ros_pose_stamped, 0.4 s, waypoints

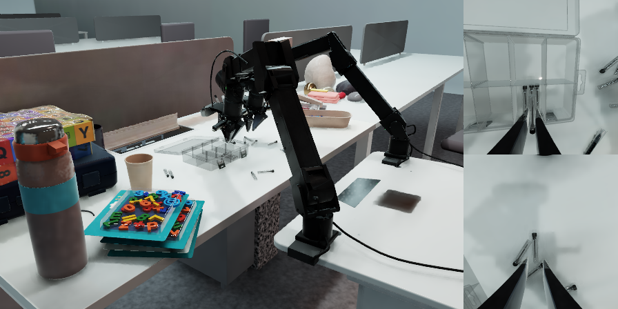R 483 -168 47, 25 -10 -96, -37 -93 0, 19. L 438 20 65, 25 -15 -96, -4 -99 14, 9. Camera -282 964 465, 56 -75 -36, -80 -60 0
right_pose: {position: {x: 0.4831, y: -0.1677, z: 0.0469}, orientation: {x: 0.973, y: -0.188, z: 0.131, w: 0.024}}
right_gripper: {position: 0.0189}
left_pose: {position: {x: 0.4380, y: 0.0201, z: 0.0654}, orientation: {x: 0.989, y: -0.010, z: 0.127, w: 0.073}}
left_gripper: {position: 0.0087}

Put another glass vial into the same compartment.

right_pose: {position: {x: 0.4831, y: -0.1677, z: 0.0289}, orientation: {x: 0.974, y: -0.182, z: 0.131, w: 0.018}}
right_gripper: {position: 0.0196}
left_pose: {position: {x: 0.4380, y: 0.0201, z: 0.0474}, orientation: {x: 0.989, y: -0.010, z: 0.130, w: 0.071}}
left_gripper: {position: 0.0027}
